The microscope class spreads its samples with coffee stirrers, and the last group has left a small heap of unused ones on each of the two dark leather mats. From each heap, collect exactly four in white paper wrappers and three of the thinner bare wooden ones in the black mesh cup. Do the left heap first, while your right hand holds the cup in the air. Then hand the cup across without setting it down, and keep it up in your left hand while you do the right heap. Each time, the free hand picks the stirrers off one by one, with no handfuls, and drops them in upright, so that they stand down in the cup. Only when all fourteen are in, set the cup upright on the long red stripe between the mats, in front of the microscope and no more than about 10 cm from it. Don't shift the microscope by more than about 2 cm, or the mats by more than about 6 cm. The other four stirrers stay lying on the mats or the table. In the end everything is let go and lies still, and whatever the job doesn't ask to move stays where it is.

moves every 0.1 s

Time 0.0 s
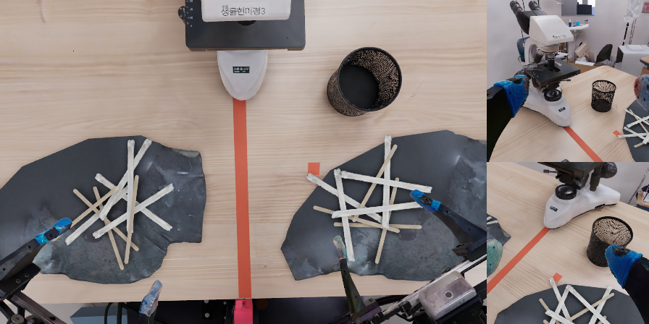C589 R539621237449529581584496554093e573585145 L475596233558486580581503442093e438586139

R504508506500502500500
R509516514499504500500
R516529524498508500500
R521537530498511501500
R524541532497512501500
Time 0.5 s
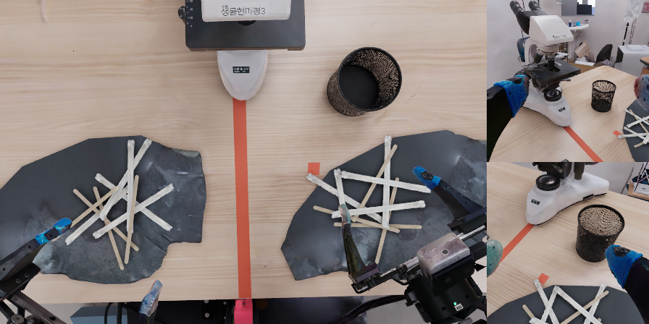C589 R544632246457530585589499545093e570592152 L475596233558486580581503442093e438586139

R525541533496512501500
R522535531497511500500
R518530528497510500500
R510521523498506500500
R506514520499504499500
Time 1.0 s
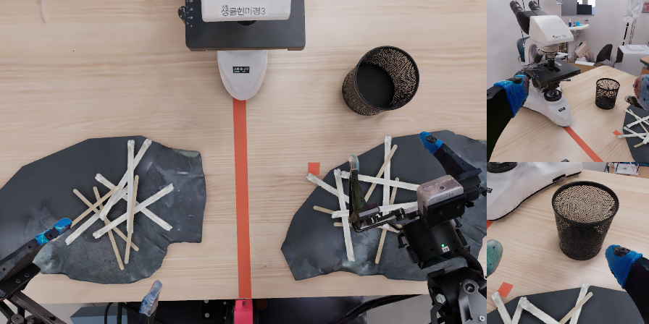C589 R550646259469533589595502533093e565601164 L475596233558486580581503442093e438586139

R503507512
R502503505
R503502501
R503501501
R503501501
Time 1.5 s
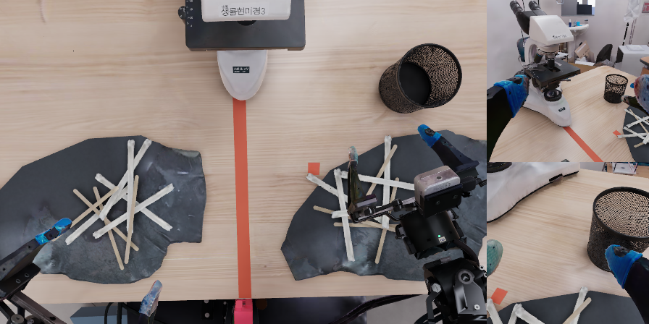C589 R550647261470533589595502532093e565602166 L475596233558486580581503442093e438586139

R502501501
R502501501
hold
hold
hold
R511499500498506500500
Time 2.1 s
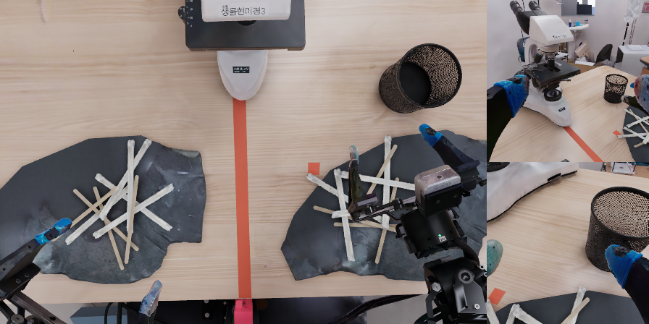C589 R551647261471534589595501530093e564602166 L475596233558486580581503442093e438586139

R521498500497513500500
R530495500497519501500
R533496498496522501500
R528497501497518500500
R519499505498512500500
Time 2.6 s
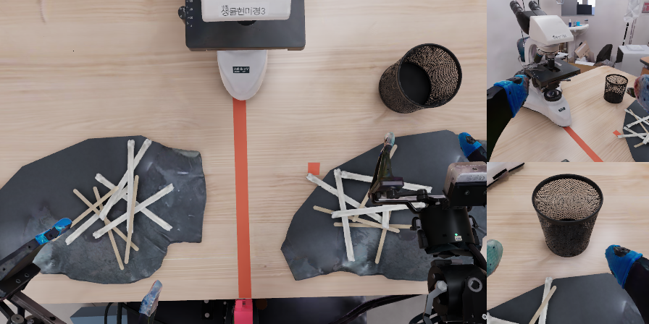C589 R565647262499540592600501501093e561603164 L475596233558486580581503442093e438586139

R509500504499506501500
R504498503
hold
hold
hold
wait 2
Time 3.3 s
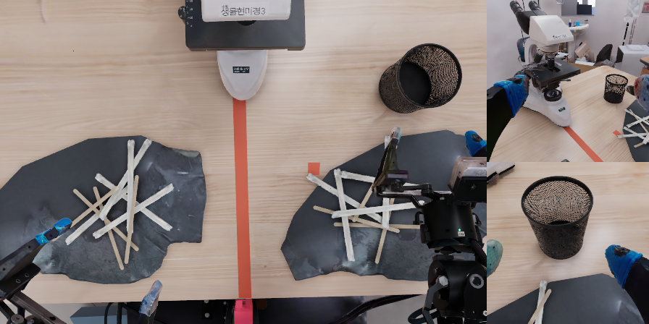C589 R567647263502540592600502497093e560603166 L475596233558486580581503442093e438586138

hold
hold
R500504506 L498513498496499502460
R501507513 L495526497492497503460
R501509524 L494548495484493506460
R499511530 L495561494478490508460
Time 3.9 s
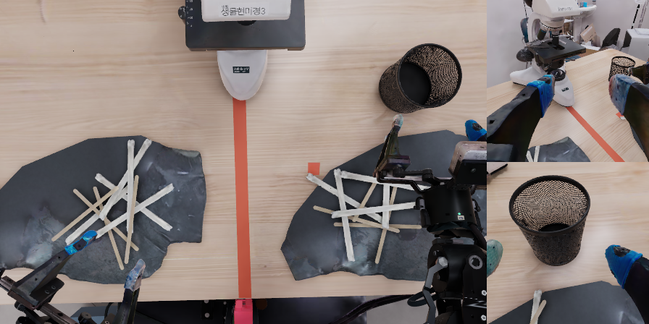C589 R568650269503541591600502496093e560604172 L473608232554502584584500446041e439586137

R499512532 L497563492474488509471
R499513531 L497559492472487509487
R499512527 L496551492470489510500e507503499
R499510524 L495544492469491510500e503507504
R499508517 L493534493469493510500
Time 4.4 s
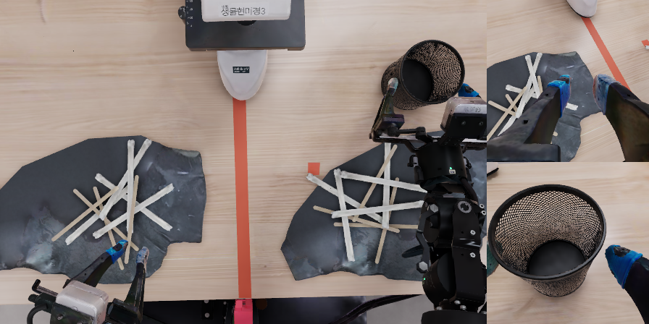C589 R568656282503541591600502496093e558604188 L469638226532556576594492466020e443588137

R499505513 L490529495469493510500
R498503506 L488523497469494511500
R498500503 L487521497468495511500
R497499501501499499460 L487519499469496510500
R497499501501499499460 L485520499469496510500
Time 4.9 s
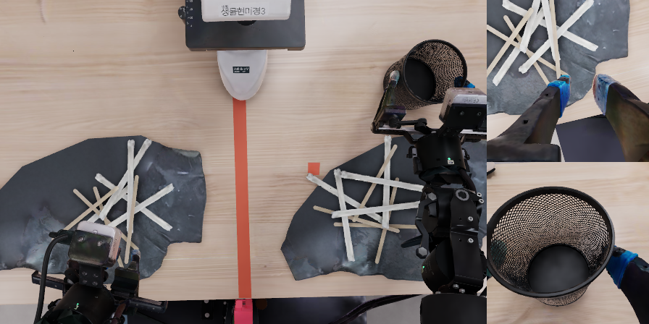C589 R568657284503541591600502496087e557603193 L463651220513594531598493481020e443599151

R497499501501498499460 L487522499472496510500
R498499501500499499460 L489521500477496509500
R499499501500499499460 L494521500484497506500e496505533
L498521501490498504500e495501524
L497513500495500503500
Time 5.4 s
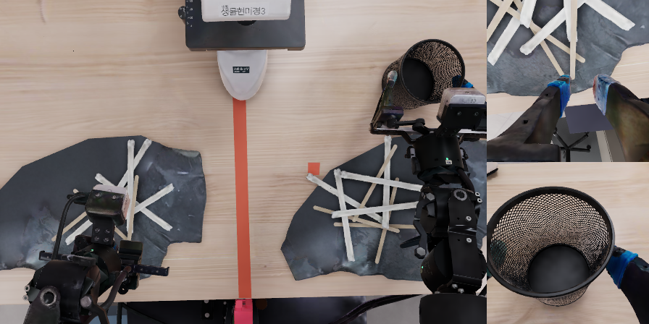C589 R568657284502540592600502497087e557603193 L459661218502600500599498487020e442604167

L498504501
L499500502
L499500502
hold
hold
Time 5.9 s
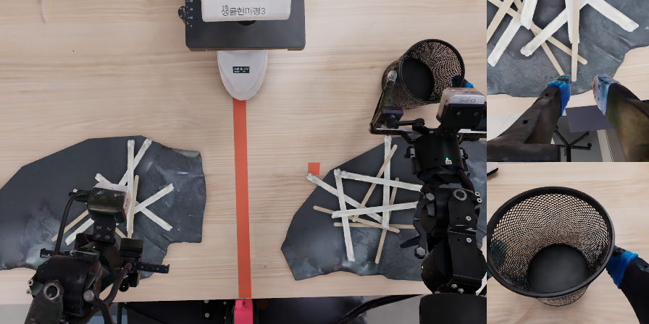C589 R568657284502540592600501497087e557603192 L459661218501600499599498487020e442604168

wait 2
R498493499 L496503501
R497486497 L493507503500501500500
R491479491501496500490 L495505502
R487478485501492501490 L498502502e491496506
R479480479501486501490 Le489495506
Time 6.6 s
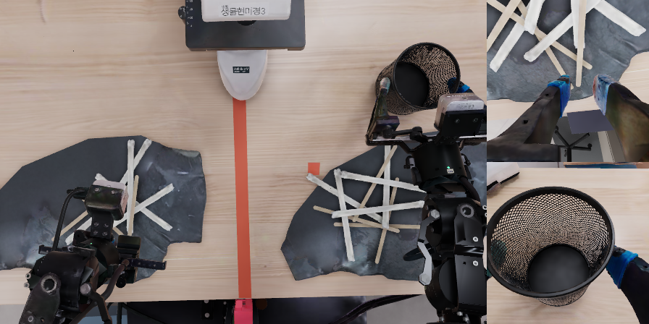C589 R562650280493541591600501507087e560604183 L457663219502600499599498486020e440603169

R474483477501481500490 L498500500
R470487474501480500490
R467489472501481500490
R462492470500481501490 Le492495505
R462494470500481501490 Le490494506
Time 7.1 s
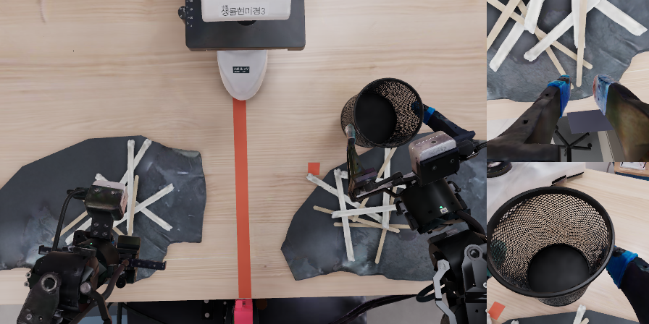C589 R546644266464540584592501539087e565602172 L457663219502600499599498486020e438602170

R461495470500482501490 L498499501
R460495469500482500490
R459496469500481500490
R459496471501482501490
R459497471500482501490 Le489493507
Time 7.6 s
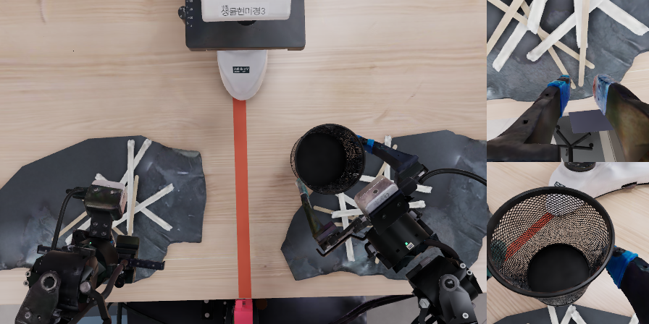C589 R527643251440541569576501565087e568600166 L457663219502600499599498486020e436601171

R458498471500482501490e511494500 Le489492508
R460498473500481501490e513494505 L497500500
R460499473500480501490
R466496480501482501490
R471496484501484501490
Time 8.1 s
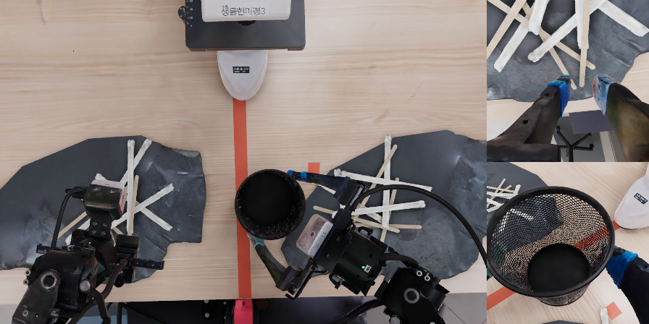C589 R509644237421541546551502586087e571598168 L457663219501600499599499486020e434599173

R480496491501488501490e508497515 Le492494507
R486497494501491501490e510496516 Le491493508
R495499498501496500490 L498499501
hold
R501499502
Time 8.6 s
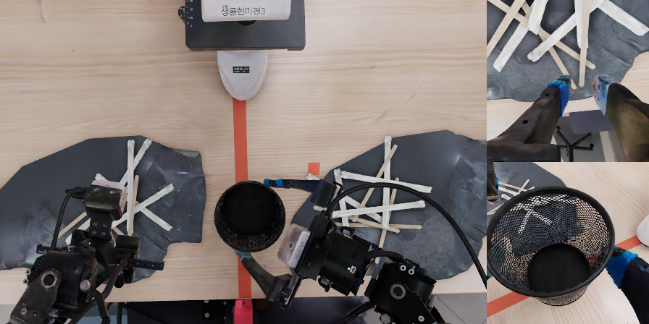C589 R503643234417541537541501591087e573598172 L457663219501600499599499486020e432598174

R501499502
R501499502
R501499502
hold
hold
